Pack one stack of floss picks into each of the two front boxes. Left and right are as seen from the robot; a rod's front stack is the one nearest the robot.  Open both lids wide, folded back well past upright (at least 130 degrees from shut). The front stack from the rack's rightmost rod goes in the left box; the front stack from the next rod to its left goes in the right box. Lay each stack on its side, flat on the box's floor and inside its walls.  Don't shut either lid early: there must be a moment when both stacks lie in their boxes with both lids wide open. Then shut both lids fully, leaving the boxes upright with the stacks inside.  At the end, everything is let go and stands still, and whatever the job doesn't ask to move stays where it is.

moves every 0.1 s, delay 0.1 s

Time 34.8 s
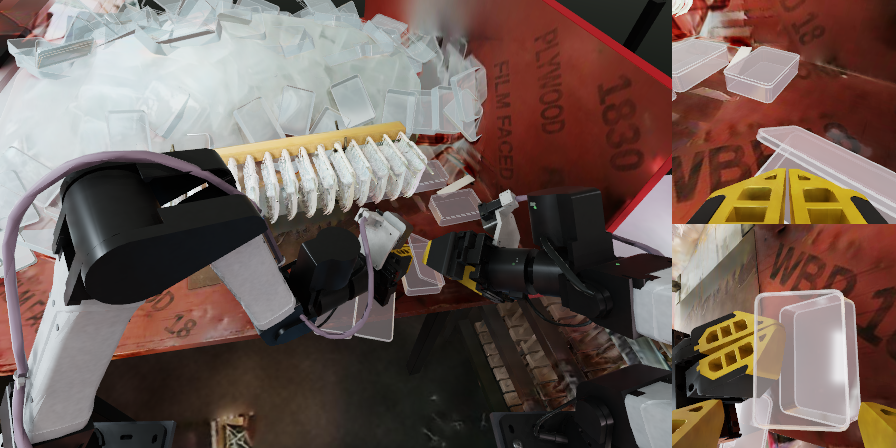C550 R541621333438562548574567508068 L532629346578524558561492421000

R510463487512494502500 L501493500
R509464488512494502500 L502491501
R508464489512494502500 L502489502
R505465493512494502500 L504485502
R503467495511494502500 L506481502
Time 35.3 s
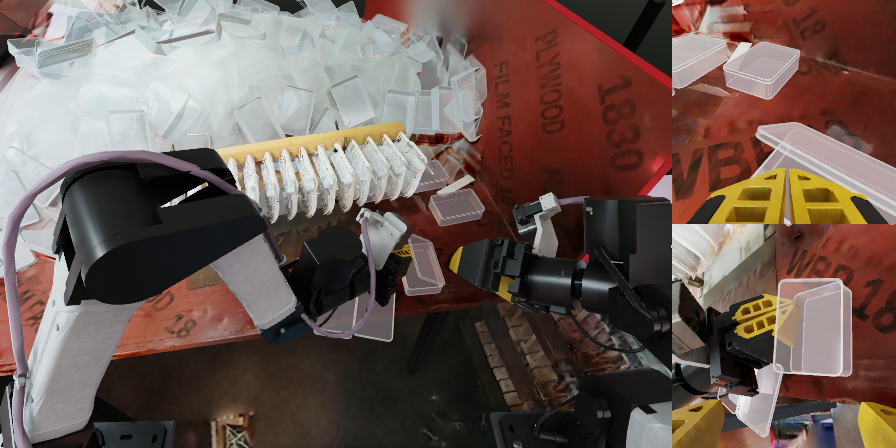C550 R547613326436557552572568514068 L532630346577526558561492421000

R501472498509495501500 L509476502
R500477499508495501500 L512471501502500497500
R498481501507496500500 L516467501502500496500
R498483502506497500500 L519466502502500495500
R498484503505498500500 L521472503502499496500
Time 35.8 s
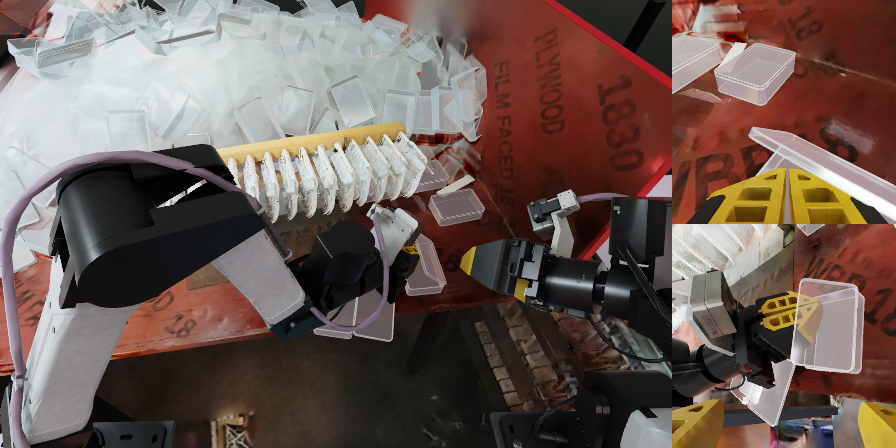C550 R548609324433553552570568521068 L536628347577528557561492421000

R499485503504498500500 L521479503501499497500
R499485503504499500500 L522484503
R499485503504499500500 L521491503
R499485504504499500500 L519499502
R499485504504499500500 L516507501
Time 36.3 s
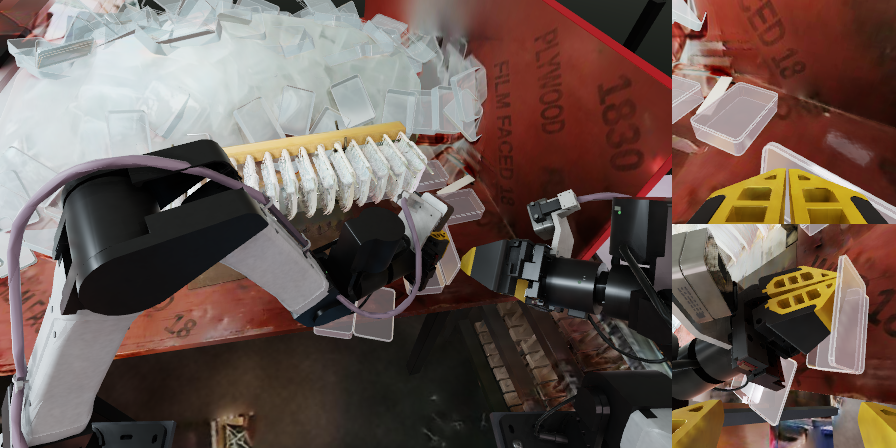C550 R548608324433552552570568522068 L546621348578523558561492421000

R499485504504499500500 L498506494500500503500
R499485504504499500500 L481501487501502504500
R495484506502499503500 L465499484501501506500
R491483508501498506500 L457489484502501505500
R490486508499498507500 L464476490504501501500
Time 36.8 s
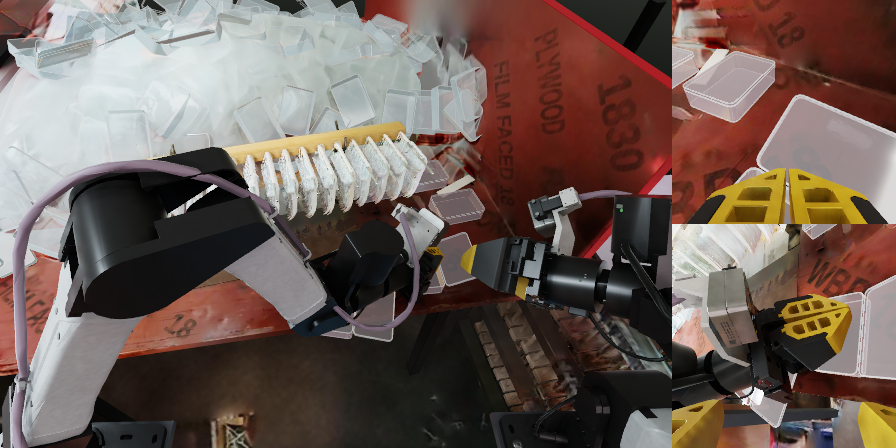C550 R547607325432551553569568523068 L541627344576530557561494421000

R485490507495498510505 L465474488505502501500
R482491508493498513505 L461481486505502503500
R484494506492499513500 L464486487504502503500
R485495505489500514500 L464487487502502504514
R485494506489500516500 L461488486501502505507
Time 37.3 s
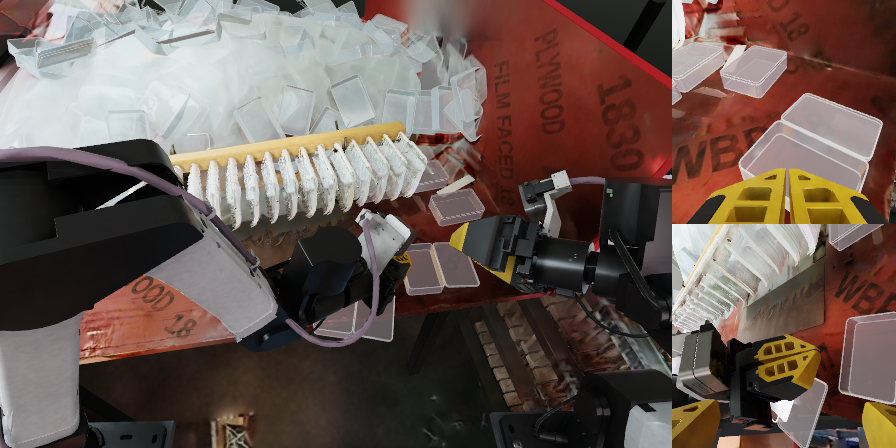C550 R543603329426543551560577523072 L528622338576531558561498421002

R487497504489500514500 L466489488500502505500
R488500503487500515508 L465489488498502505504
R488500504487501516508 L460492487496503507508
R491503502487500512500 L468492489497503505505
R494505502485502513500 L470490489497503503509
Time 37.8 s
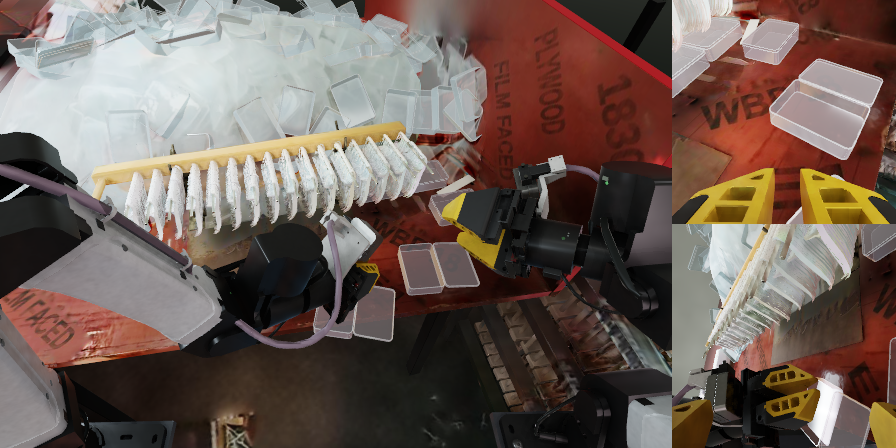C550 R539598334419531550545588518080 L514620334572540556561500421012

R496502507486503515500 L466494485496504505509
R497503509485504517508 L458496483495504507512
R497507508482504517508 L459492484496504505508
R498510507480504516510 L462492483496505504512
R498510508480504516507 L462496482496506505509
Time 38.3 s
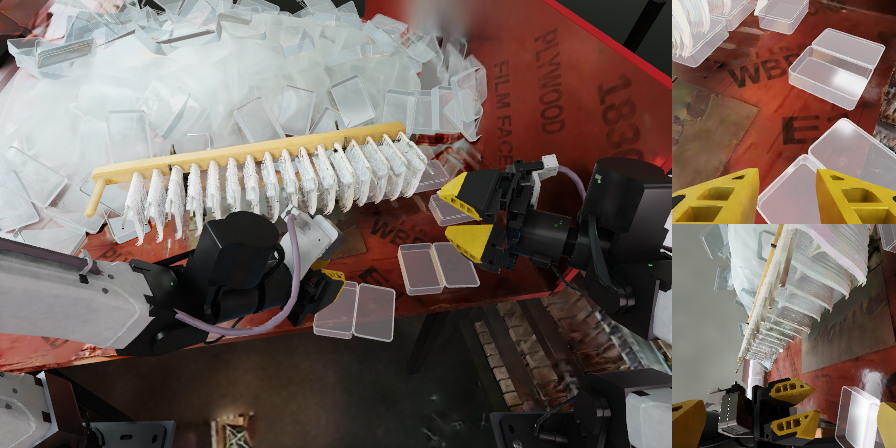C550 R537596338416521550528596507088 L500618329569551552561499421030

R496511507481503515500 L463497481497506504513
R495513506480502514500 L464497481497506504509
R495513512483502512500 L465497481498505503512
R495511519487503509500 L466497481498504502508
R494516522490502505500 L466498482499502502512
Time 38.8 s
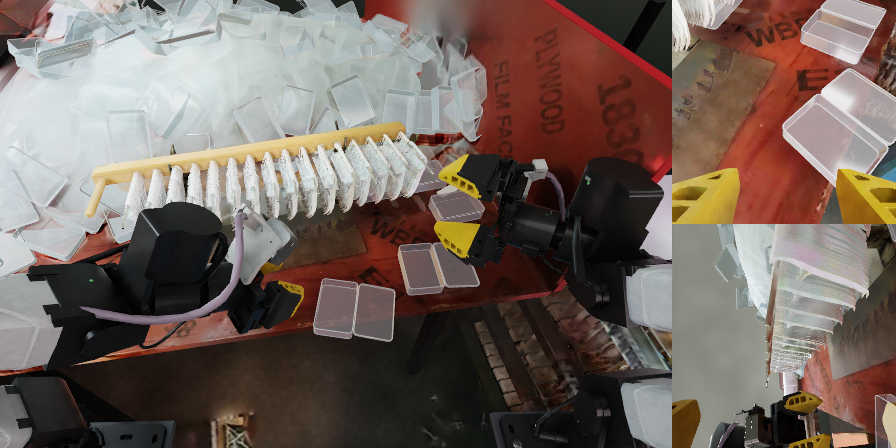C550 R536597344415514550511599492093 L485615324566558548560498420051

R493515524493501503500 L466499482499501502509
R495507520496501502500 L467500483500499501511
R497501512 L468500484500498501507
R498496507 L468500485500495501510
R498496506 L468501487500493501507
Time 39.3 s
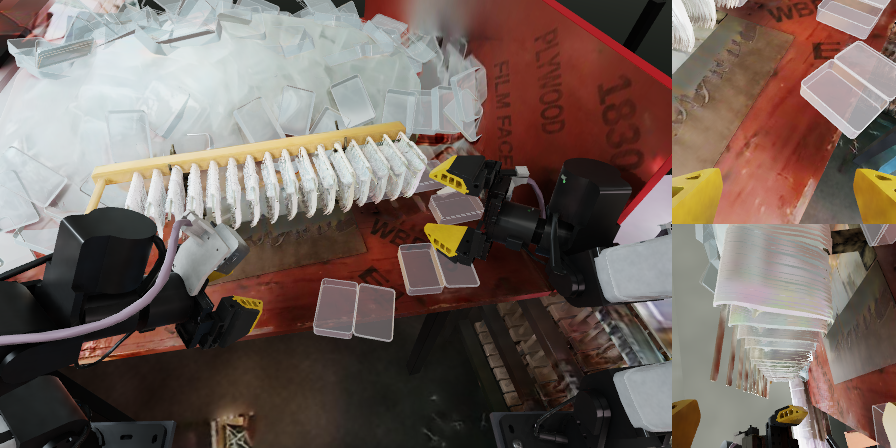C550 R535602349414515549508598483093 L471612319562560550564498423069

R498496506 L468495489502491500510
R498496506 L468490492503489499507
R498496506 L478492496503492499500
R498496506 L480490498503491498507
R498496506 L479490496502491499507
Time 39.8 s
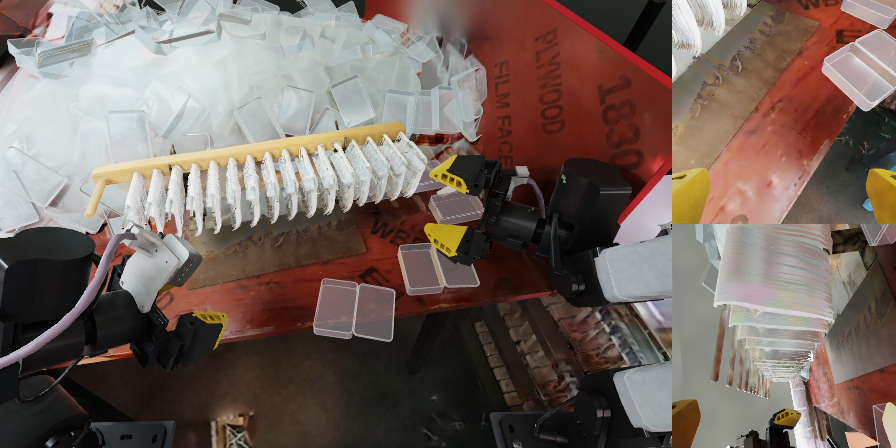C550 R535602349414515549508598483093 L459610314556560557572499430082

R498497505 L478489495502491498500
R499499504 L481488497503492498507
R500500503 L485490497503493498507
R500500503 L488492496503495499500
R501500502 L489493497502495499500
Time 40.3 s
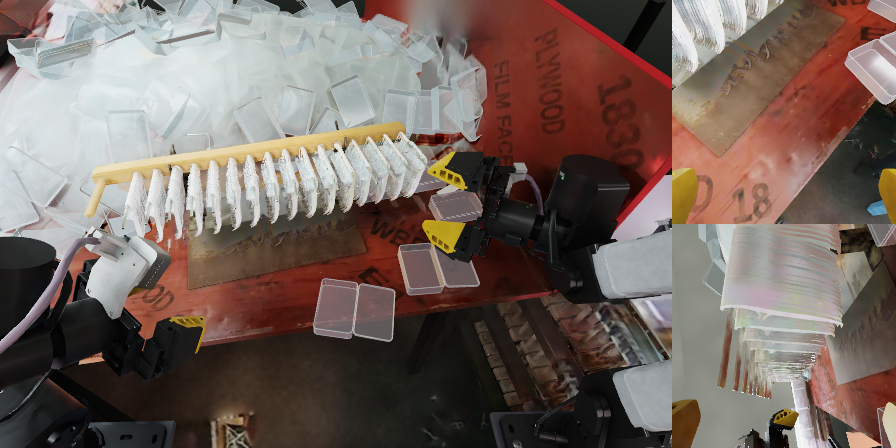C550 R534601349414514549507598484093 L452608312550560563579500438093

R501500502 L489493498502495499500
R500500502 L490493497502495499500
R500500502 L490493497502496498500
R500500502 L491494497502497498500
R501500502 L495495498
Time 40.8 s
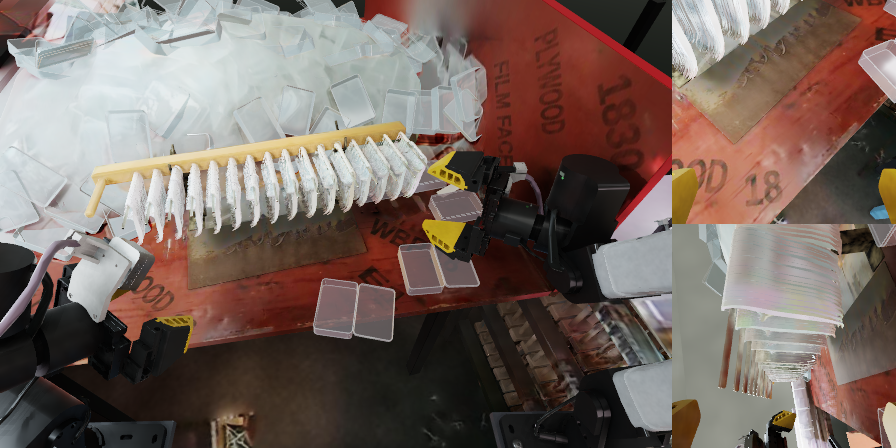C550 R534601350414514549507598484093 L448607312544560567584500445093

R501500502 L502495496502503499500
L503495496502503499500
L502496496502503499500
L502497497
L502497496502502499500
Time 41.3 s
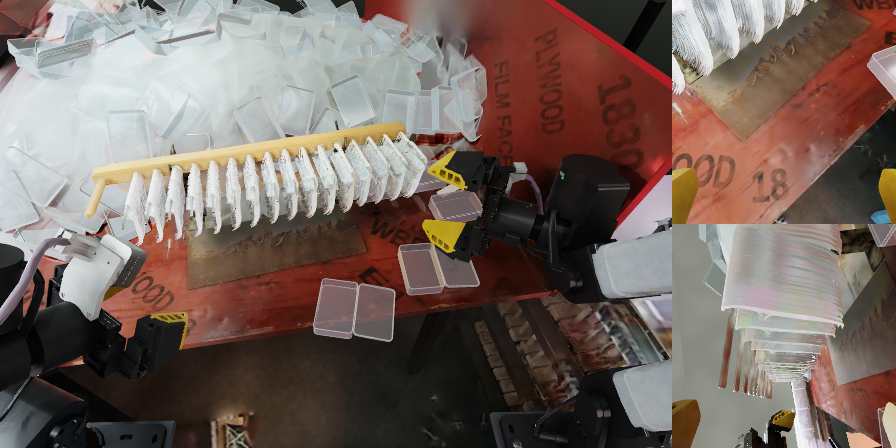C550 R534601350414514549507598484093 L447607312543559568585499447093

L502497496502503499500
L501497497
L501498497
L501498497
L501498497
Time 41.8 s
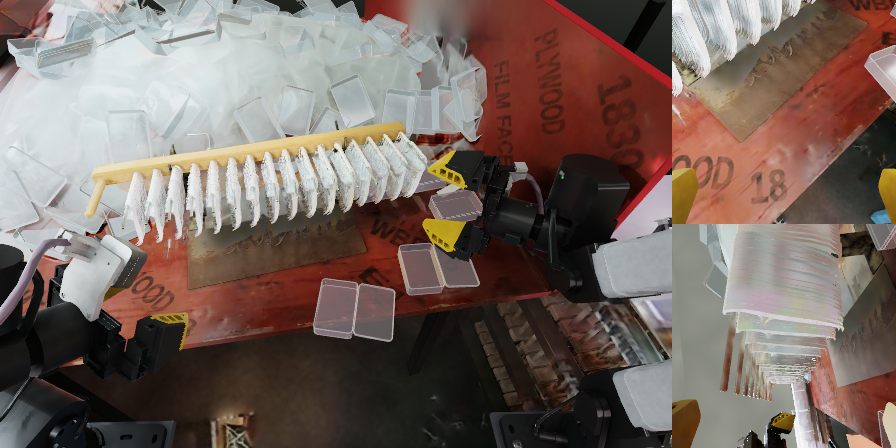C550 R534601350414514550507598484093 L447607312544559568584499446093

L502498497
L502498496
L502498496
R499502510501500499500 L501498497
R498503520 L501498497
R498504526502500499500 L502498496
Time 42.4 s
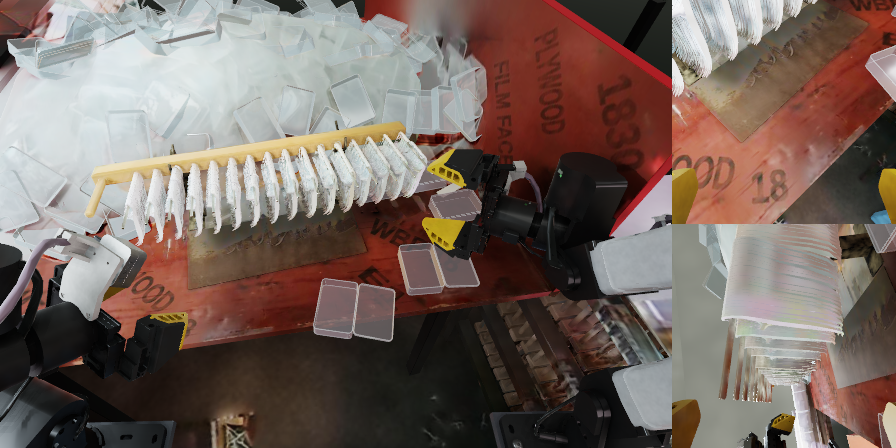C550 R534602352414515550507598484093 L447607312544559568584499446093

R498504526 L502498496
R499503517 L501498497
R498503514 L501498497
R497502513 L501498497
R496503514 L501498497
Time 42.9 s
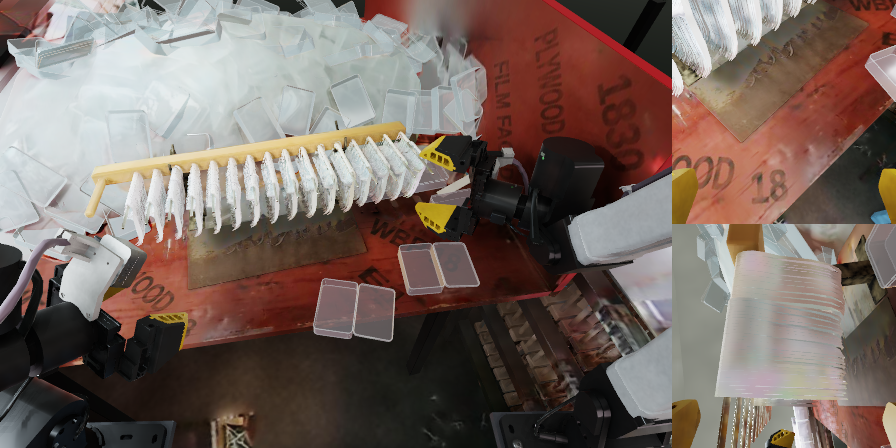C550 R533603361414515550507598484093 L447607312544559568584499446093

R497502508 L501498497
R497502506 L501498497
R497501505500500500500 L501498497
R497502507 L501498497
R496502507 L501498497
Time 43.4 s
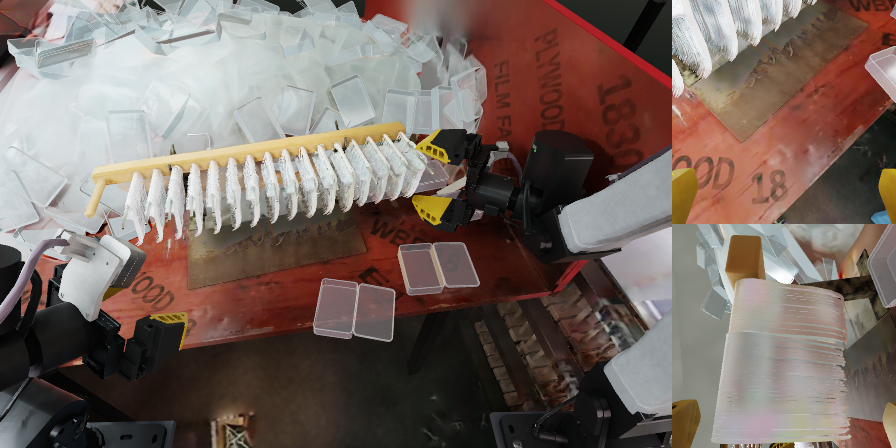C550 R532604365415515550508598484093 L447606312544558568584500446093

R496502508 L501499498
R497502506
R498501503
R498501500 L501499499
R498501499
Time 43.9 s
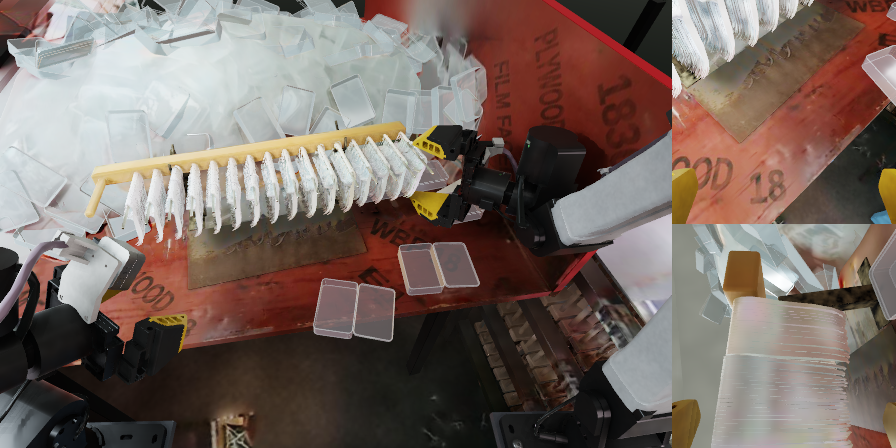C550 R531604368415515550508598484093 L447606311545558568583500445093

R498501499
R498501499
R499501499
R499501499
R499501499
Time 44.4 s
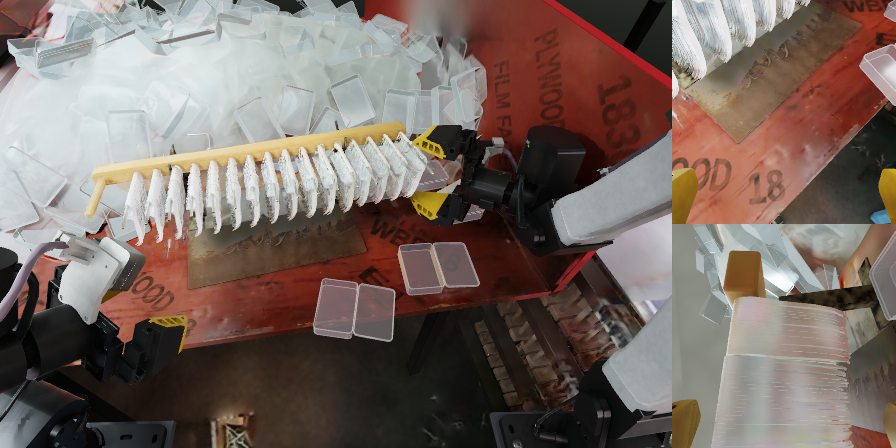C550 R531604368415515550508599485093 L447606311546558568583500444093

R499501499
R499501499
R499501499
hold
R497503496498500502500
R496505494497500504500
R496508493495500505500
R497510493493501506500
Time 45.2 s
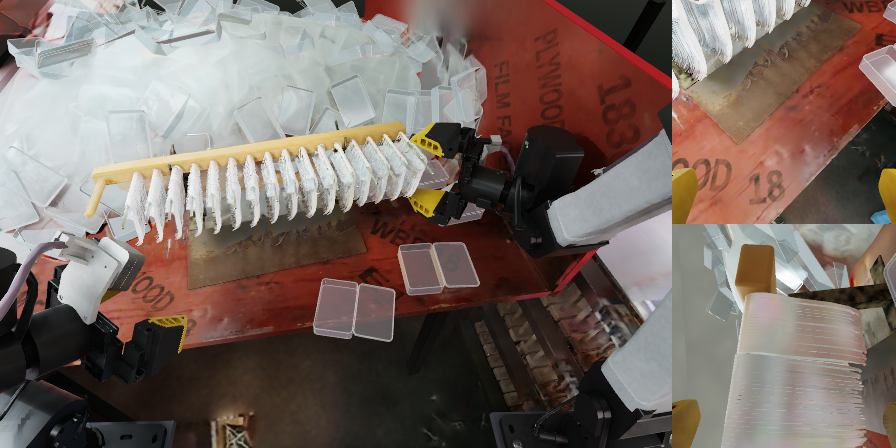C550 R530603368414511550505599487093 L447606311546558568583500444093

R497510493492502507500
R497510494492502508500
R497510495491502509500
R499511495491502506500
R501511496491502503500
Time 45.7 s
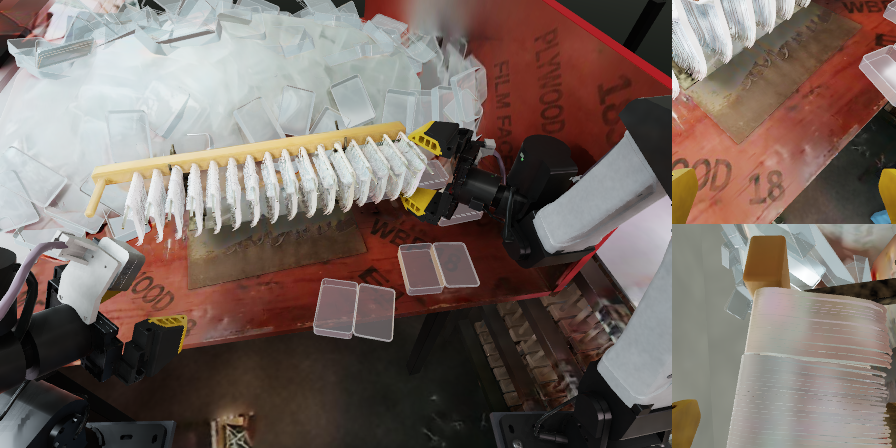C550 R528602368414502551495599487093 L447606311546558568583500444093

R503509496493502501500
R503508495495501500500
R502508495496501500500
R502508495496501500500
R502508495496501500500
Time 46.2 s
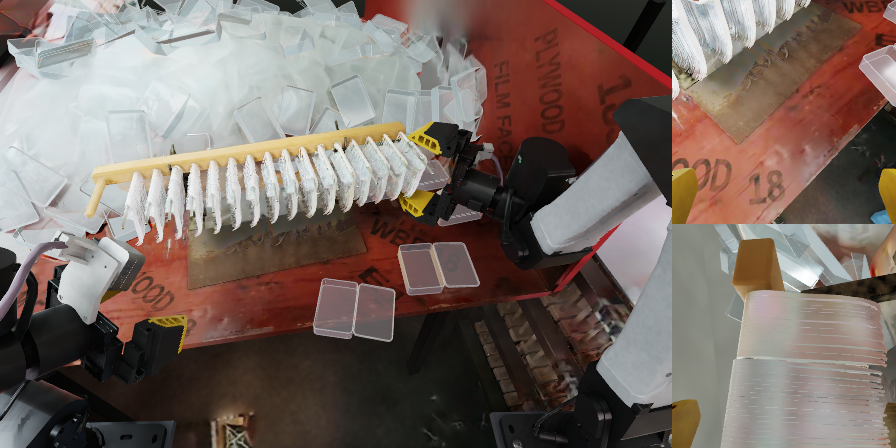C550 R528602369414502551492598484093 L447606311546558568583500444093

R502508495497501499500
R502508495497501499500
R502508495497501499500
R502508494497501499500
R502508494497501499500
R502508494497500499500
R502508494497500499500
R502508494
R502508494497500499500
R502508494497500499500
R502507495
R501505496
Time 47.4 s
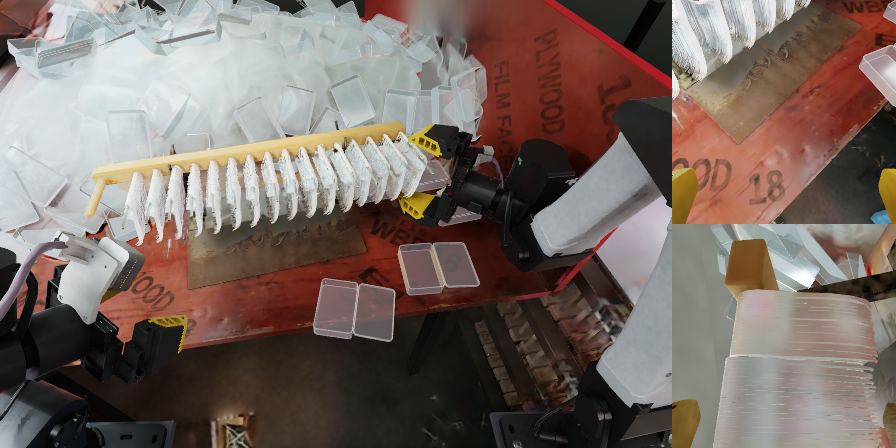C550 R528603368414503552492598482093 L447606311546558568583500444093

R501502498
R501501498
hold
hold
hold
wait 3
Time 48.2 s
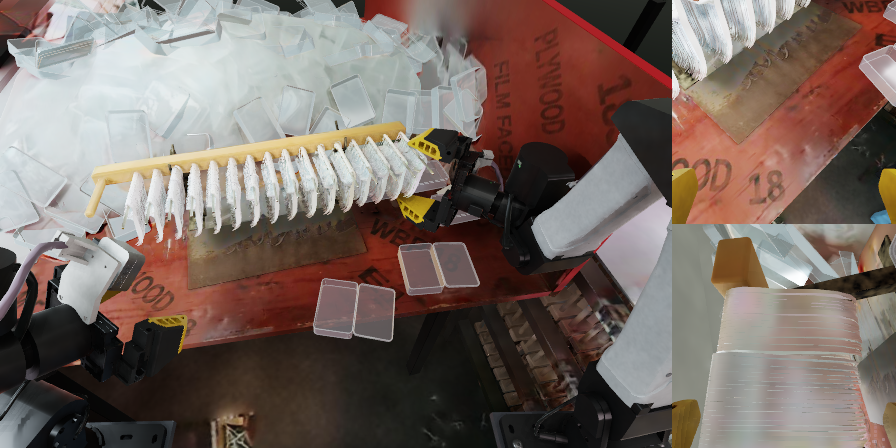C550 R528604367414504551493598480093 L447606311546558568583500444093

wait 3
R500498500501500500495
R500498500501500500495
R500498500501500500492
R500498501501500500492
R500498501501500500492
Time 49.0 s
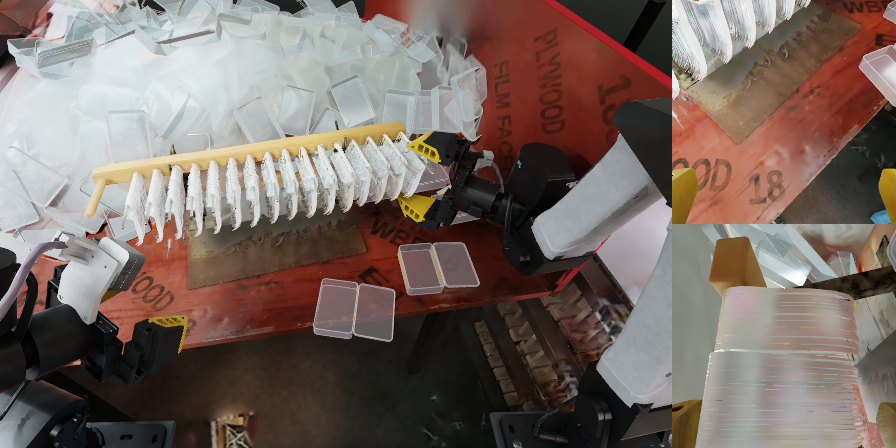C550 R528605367414504551493598480085 L447606311546558568583500444093

R500498500501500500492
R500498501501500500492
R500498501500500501492
R500499501500500500492
R500501500500500500492
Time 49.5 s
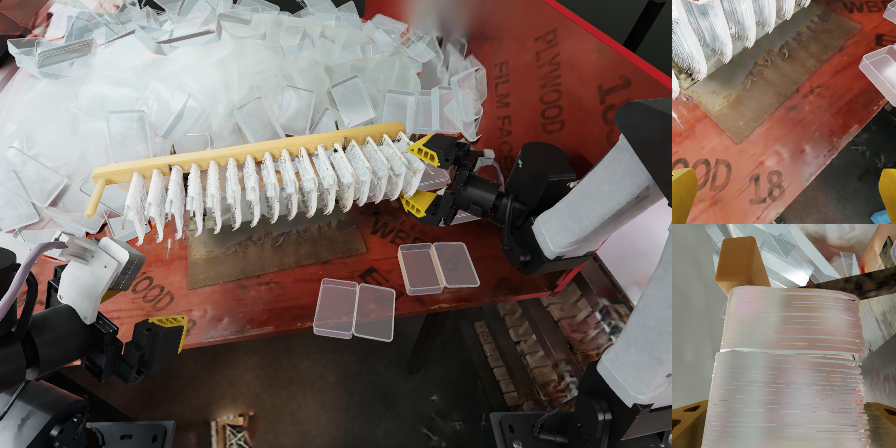C550 R528604367415504552493598481071 L447606311546558568583500444093

R500501500499500500492
R500501500499500500495
R500501500499500500495
R500501500499500500506
hold
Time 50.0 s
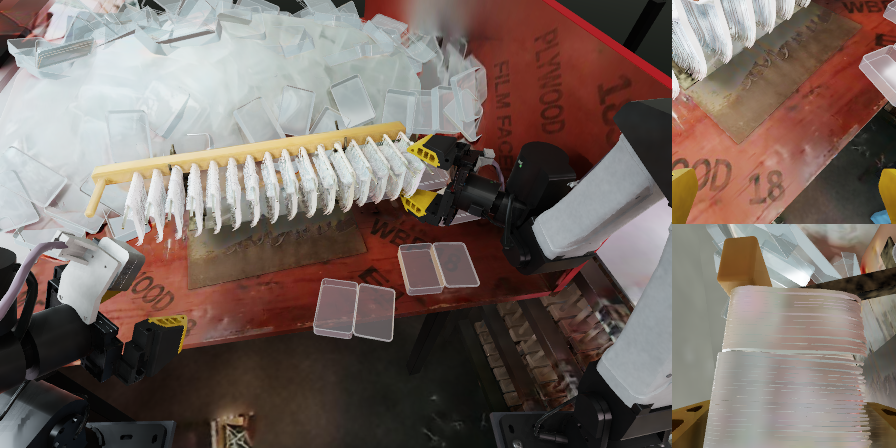C550 R528604367415504552493598481070 L447606311546558568583500444093

hold
hold
R504498490499501501500
R508495480
R510494471
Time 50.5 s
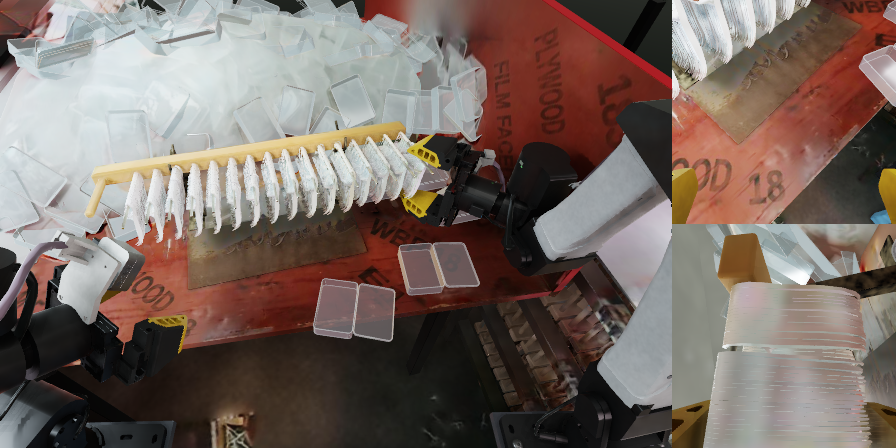C550 R528603366415504552493598481070 L447606311546558568583500444093

R510494469
R509495469
R509495469498500501500
R509496469
R509495468
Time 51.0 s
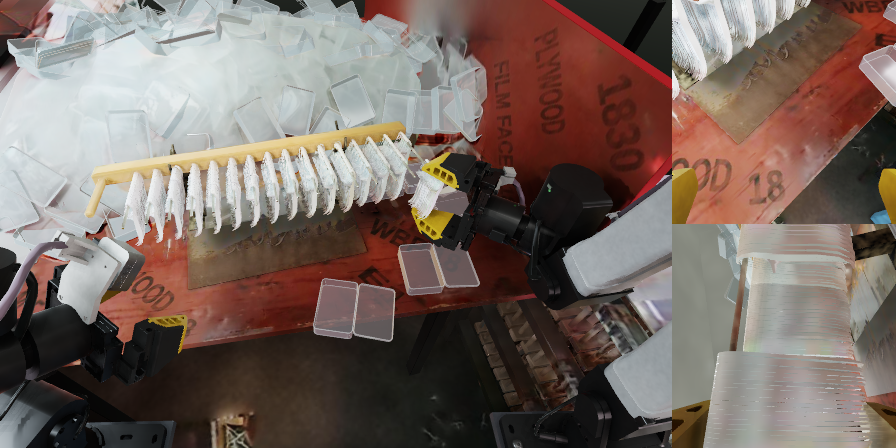C550 R532601352415504553493598481070 L447606311546558568583500444093

R503496470502498499500
R498497471505496496500
R490495481511494492500
R485487489519492488500
R481486492522491486500
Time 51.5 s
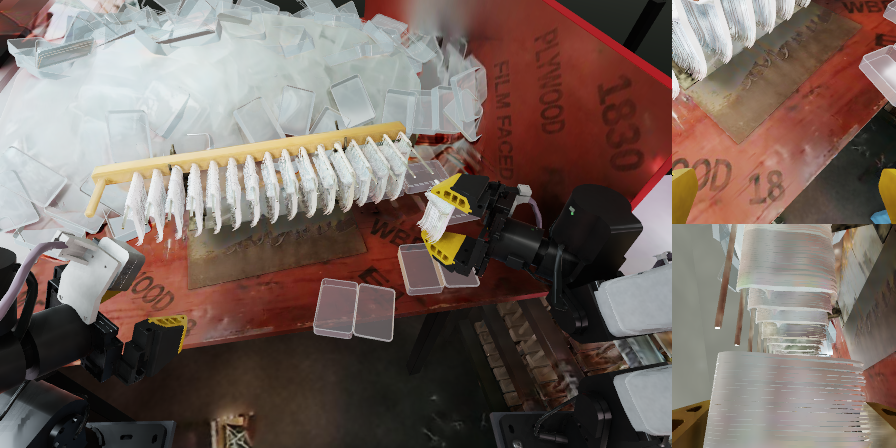C550 R532601341414508551498598481070 L447606311546558568583500444093

R480483494525491485500
R480480497528491486500
R481480498528491485500
R482482499527492485500
R483481499527492485500
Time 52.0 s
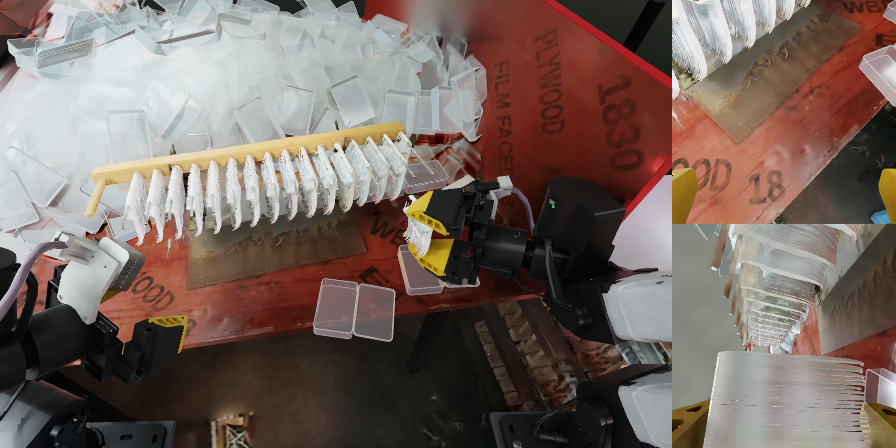C550 R525602335410518539519598500070 L447606311546558568583500444093

R483482500527492485500
R483483501527491485500
R483483502527491485500
R483484502527491484500
R483487502526490484500
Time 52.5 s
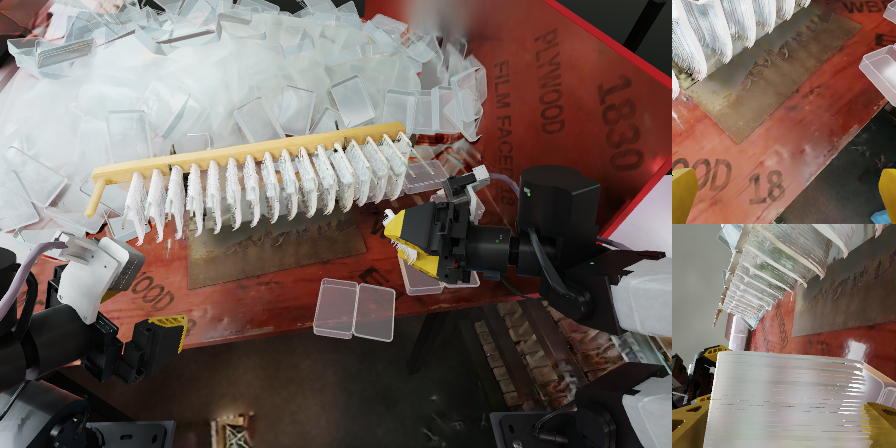C550 R519603330410531531539589523070 L447606311546558568583500444093

R484490504525489483500
R485491506524488484500
R485492506524488484500
R486495506522487484500
R486497506521486483500
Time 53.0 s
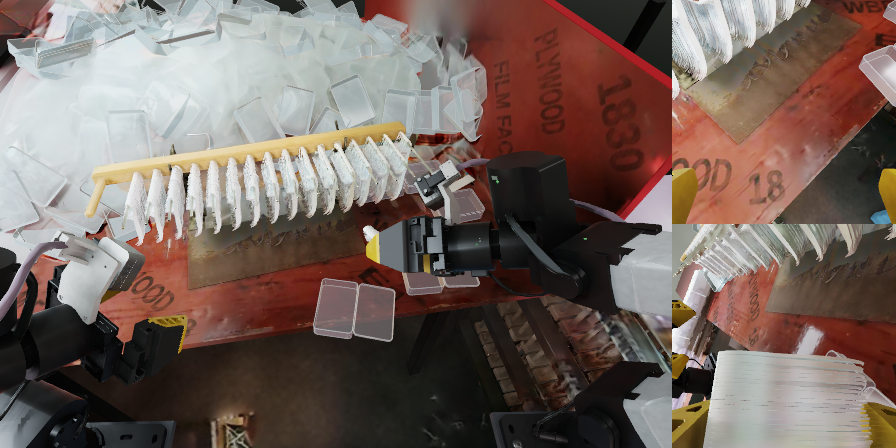C550 R515606327415546524552571547070 L447606311546558568583500444093

R487498508521485484500
R487498509520484484500
R487499509519483485500
R487499509519482485500
R487500509519482486500
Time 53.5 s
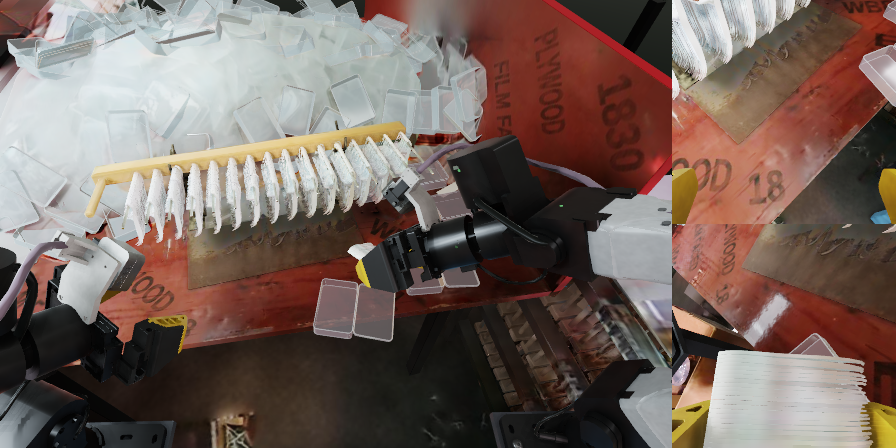C550 R513610325424563515555549568070 L447606311546558568583500444093

R487500509518481486500
R488501509517481486500
R487502509517481487500
R487502510517480487500
R488503510516480487500
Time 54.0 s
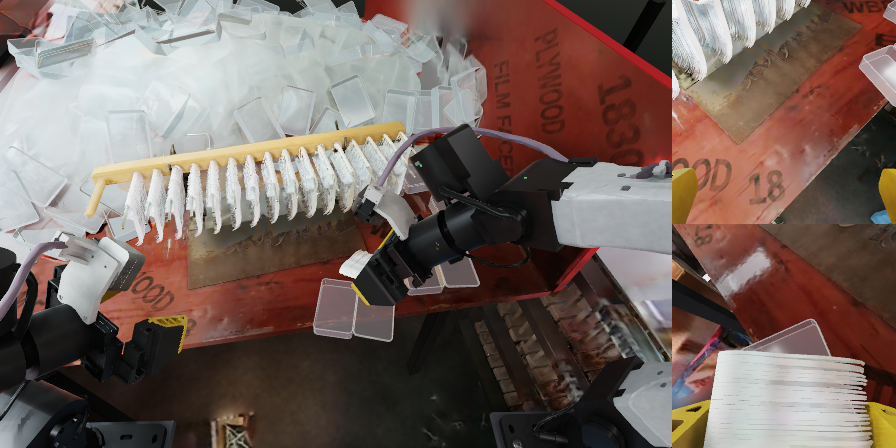C550 R511615324437577508544527586070 L447606311546558568583500444093

R488503510516480487500
R487504510516480488500
R488506509515481489500
R489508508513482490500
R491504508510488493500
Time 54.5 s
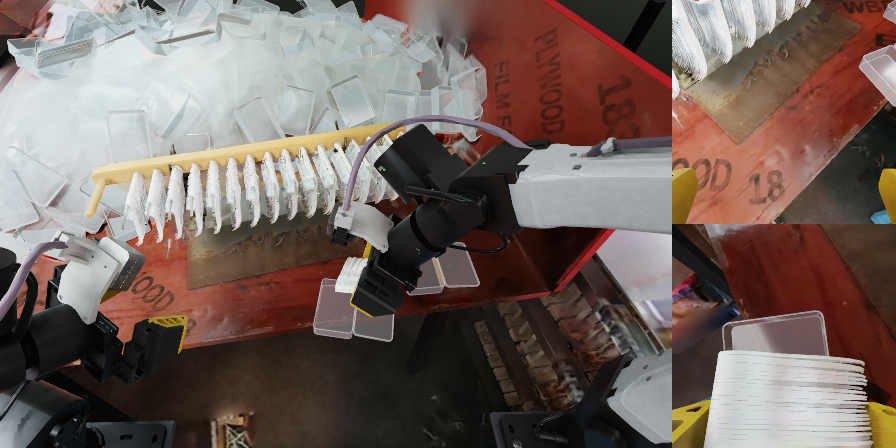C550 R510619324450587505524508597070 L447606311546558568583500444093

R490504508507492497500
R490503508505496500500
R490504507504497501500
R490505505503498501500
R491509503
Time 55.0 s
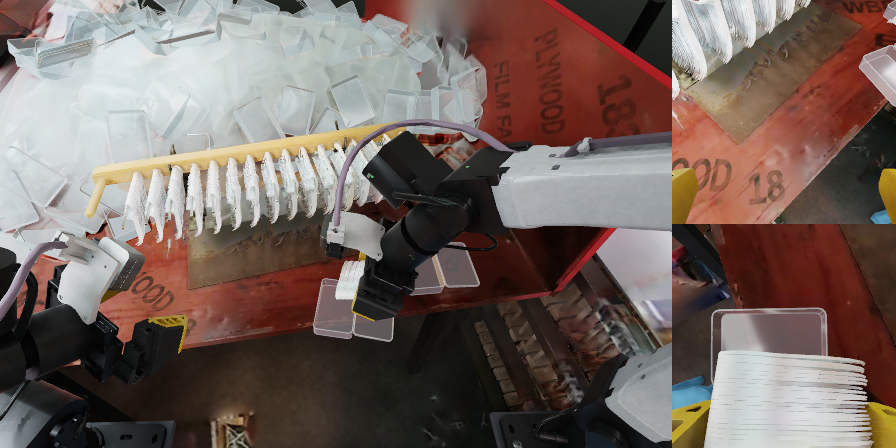C550 R510622325454589506516501599070 L447606311546558568583500444093

R493512501
R495512500
R497509499
R496506500
R495505501
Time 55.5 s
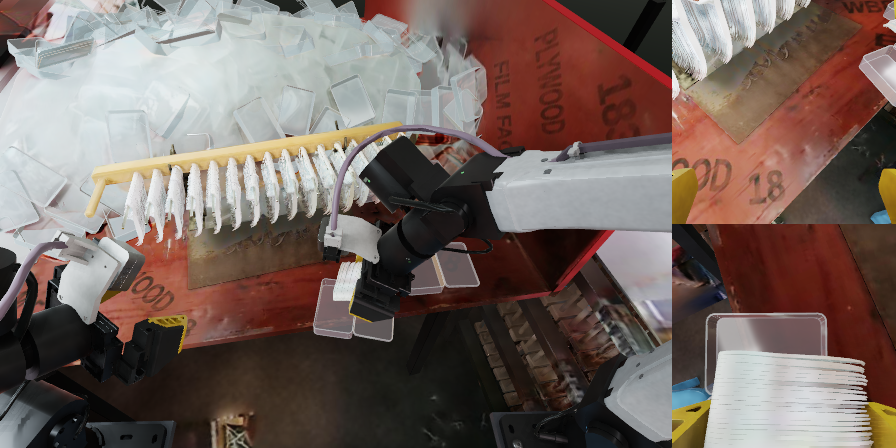C550 R509623325454589507515500599070 L447606311546558568583500444093

R495505501
R495505500
R495505500
R495505501
R496505501
R495505501
R495505501
R496505501
R496505501
R495505501
R495505501
R496505501
R496505501
R495505501
R495505501
R495505501
R493507501
R491509502499499501500
R493509502
R494505501
R495503500
R498499500
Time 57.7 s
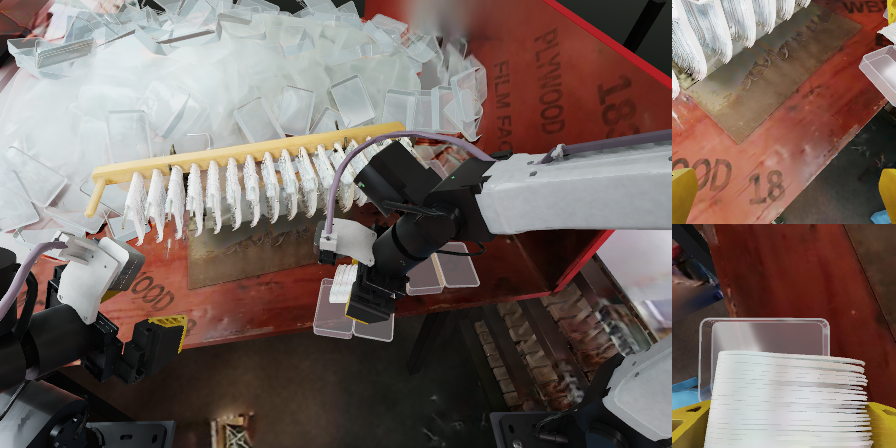C550 R508626325454589506514500599070 L447606311546558568583500444093

R500497499500500501500
R500497499
R500497499
R500497499
R500497499
R500497499
R499497500
R499497500
R499498500
R499498500
R499498500
R499498500
R499498500
R499498500
R499498500
R499498500
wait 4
R495505497499501500500
R491510495
R491511495
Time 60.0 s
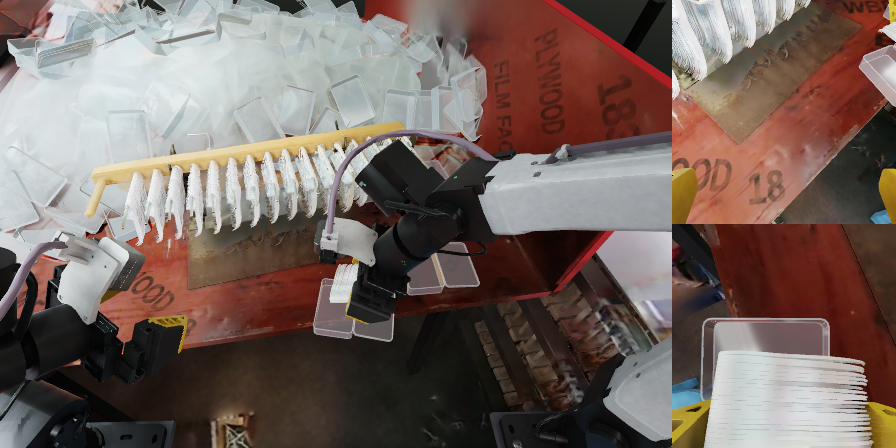C550 R507625325453588507514500599070 L447606311546558568583500444093

R491514494498502498500
R493517494498502497500
R493518494498502497500
R495518496499503496500
R497518498499503496500
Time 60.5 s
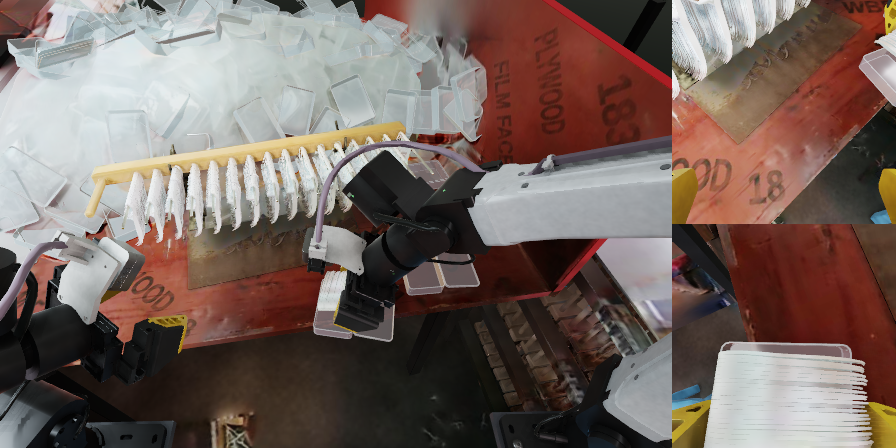C550 R503626322451587506513500599070 L447606311546558568583500444093

R498518498500502496500
R499519499500502497500
R499520499500501497500
R500518499499502496500
R501515499499501496500
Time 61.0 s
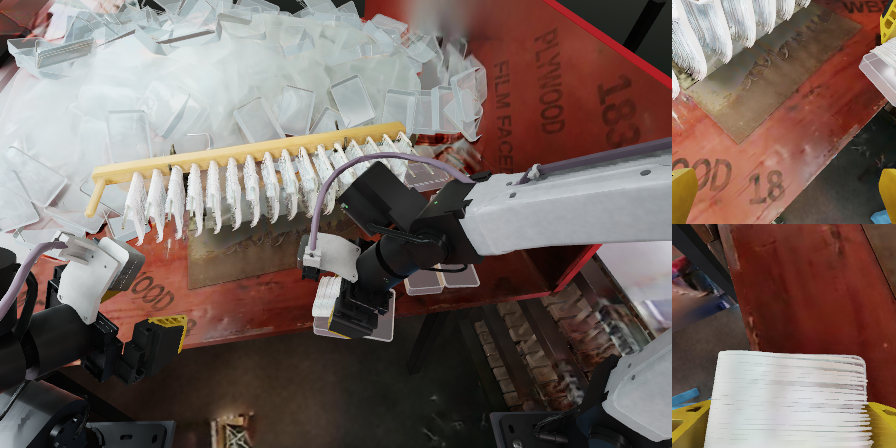C550 R501629321451587506513500599070 L447606311546558568583500444093

R501511500500501497500
R502511501500501497500
R502511501500501497500
R501511501500501497500
R501510501500501497500
R501510501500501497500
R501510501500501497500
R501510501500501497500
R501510501500501497500
R501509501500501497500
R501506501
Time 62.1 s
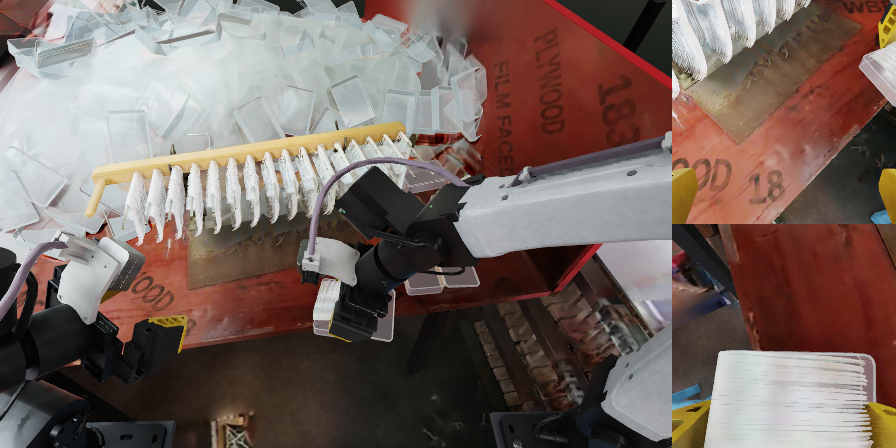C550 R502631321453588506513501599070 L447606311546558568583500444093

R500503501
hold
hold
hold
hold
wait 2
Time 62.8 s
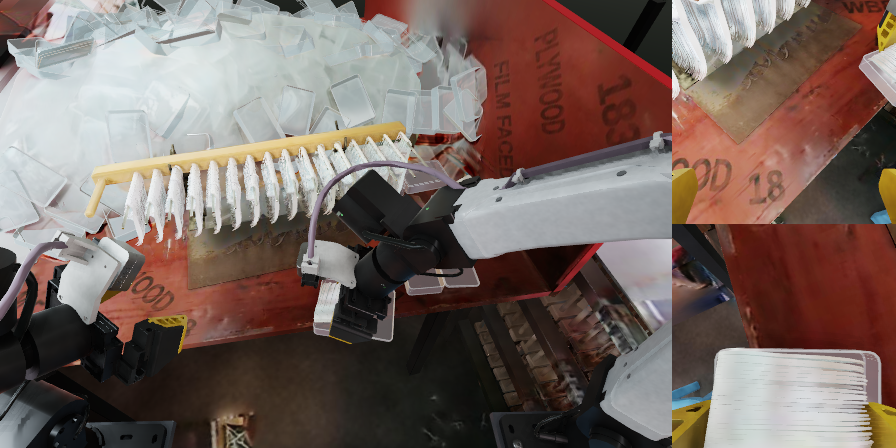C550 R502632321454589506513500599070 L447606311546558568583500444093

hold
hold
R500500500500500500514
R499500500500500500510
R500500500500500500505
R500500501
